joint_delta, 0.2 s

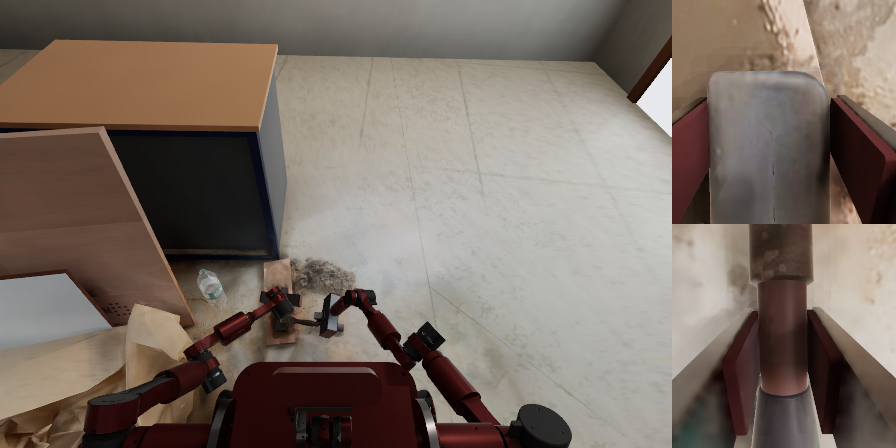R joints 151 -108 -131 -5 55 58 -73, 520 31 34, 4 40 -91, 100 -10 0, 19. L joints -118 -96 145 -52 -5 59 -47, 617 180 40, 34 -5 -94, -10 -100 2, 49. Camera -80 -3 1425, 64 -2 -77, -1 -100 2

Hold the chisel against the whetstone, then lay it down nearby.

R498503502497503500497530 L500500500500500500500521
